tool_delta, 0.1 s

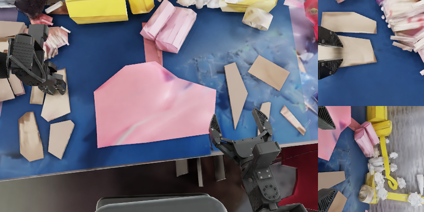R 217 728 220, -16 28 95, 99 0 16, 108. L -316 838 309, 0 100 0, 100 0 4, 25. Camera 854, 1 96 29, 100 -1 0

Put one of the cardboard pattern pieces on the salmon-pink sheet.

L501512501500500500499
